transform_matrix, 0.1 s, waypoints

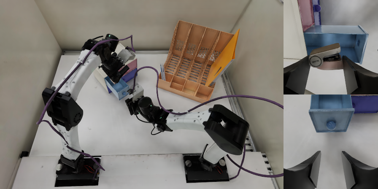R 290 51 121, 74 57 -35, 61 -79 -1, 40. L 400 135 198, 30 -24 -92, -79 -61 -10, 62. Camera -109 11 856, 52 -2 -86, -2 -100 1
right matrix: 0.280 0.609 0.742 0.290 0.205 -0.793 0.573 0.051 0.938 -0.009 -0.347 0.121; gripper: 0.040
left matrix: 0.538 -0.787 0.301 0.400 -0.757 -0.609 -0.238 0.135 0.371 -0.099 -0.924 0.198; gripper: 0.062

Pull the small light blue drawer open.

right matrix: 0.279 0.606 0.745 0.289 0.208 -0.796 0.569 0.051 0.938 -0.004 -0.348 0.122
left matrix: 0.539 -0.783 0.310 0.405 -0.756 -0.612 -0.232 0.129 0.371 -0.109 -0.922 0.143; gripper: 0.021
